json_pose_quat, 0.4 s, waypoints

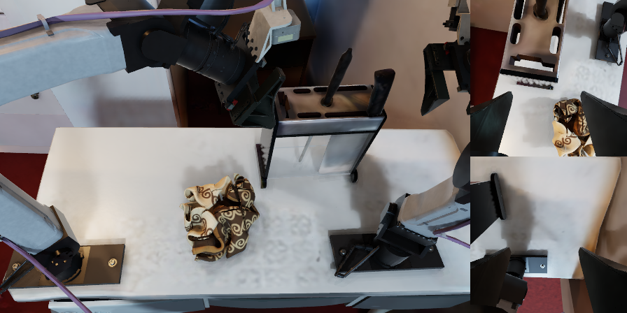R 203 -412 210, 33 1 -95, 0 -100 -1, 87. L 187 -60 247, 11 -81 -58, -98 -18 7, 86. Camera -200 18 653, 56 -5 -82, -5 -100 3
{"right": {"position": [0.203, -0.412, 0.210], "rotation": [0.005, -0.986, -0.002, -0.166], "gripper": 0.087}, "left": {"position": [0.187, -0.060, 0.247], "rotation": [0.316, 0.695, -0.555, 0.330], "gripper": 0.086}}

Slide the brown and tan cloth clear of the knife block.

{"right": {"rotation": [0.005, -0.986, -0.002, -0.165]}, "left": {"position": [0.136, -0.019, 0.230], "rotation": [0.218, 0.850, -0.390, 0.280], "gripper": 0.087}}
